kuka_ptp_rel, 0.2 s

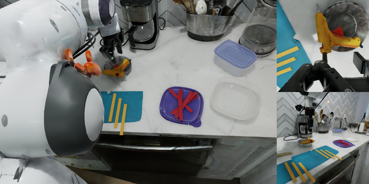R joints -4 3 16 -111 -1 115 115, 561 122 134, 0 0 -100, 98 -21 0, 50. Camera 27 -191 702, 53 25 -81, 26 -96 -12

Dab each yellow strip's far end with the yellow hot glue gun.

PTP_REL {A1 1.27, A2 0.53, A3 0.95, A4 -1.50, A5 -0.37, A6 1.89, A7 0.56}
GRIP(49.6)
